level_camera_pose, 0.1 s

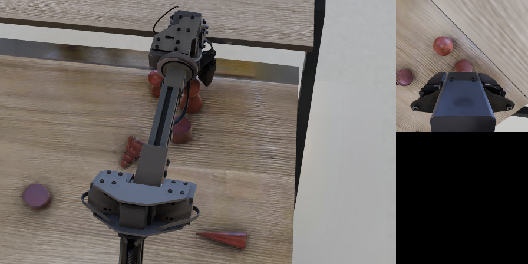R -14 686 403, 0 100 1, 80 0 60, 50. Camera 745, 0 90 43, 100 0 0
R497671351500600501580500560050

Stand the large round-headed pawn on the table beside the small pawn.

R497662351500600502580499560051
